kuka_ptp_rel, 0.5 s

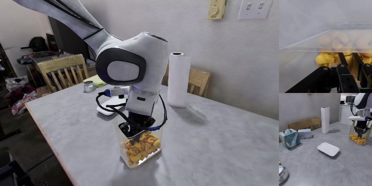R joints 5 31 -24 -116 22 130 68, 519 -162 64, -16 14 -98, 95 -23 -19, 15. Camera 289 -425 440, 63 61 -48, 68 -73 -5

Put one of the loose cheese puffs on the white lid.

PTP_REL {A1 -0.13, A2 -0.09, A3 0.16, A4 -0.05, A5 -0.20, A6 0.04, A7 0.11}
GRIP(14.7)
